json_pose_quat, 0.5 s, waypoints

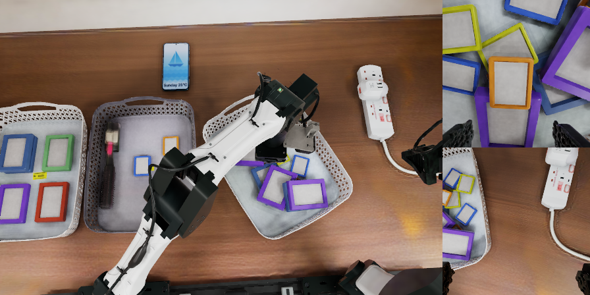R 241 -373 262, 53 23 -82, 25 -96 -11, 88. L 327 -95 81, 3 -3 -100, -99 11 -4, 55. Camera 16 28 905, 36 -1 -93, -4 -100 -1
{"right": {"position": [0.241, -0.373, 0.262], "rotation": [0.090, -0.948, -0.102, -0.287], "gripper": 0.088}, "left": {"position": [0.327, -0.095, 0.081], "rotation": [0.001, -0.665, 0.746, -0.024], "gripper": 0.055}}

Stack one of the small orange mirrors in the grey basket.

{"right": {"rotation": [0.089, -0.948, -0.102, -0.287]}, "left": {"position": [0.333, -0.098, 0.037], "rotation": [0.007, -0.669, 0.743, 0.008]}}
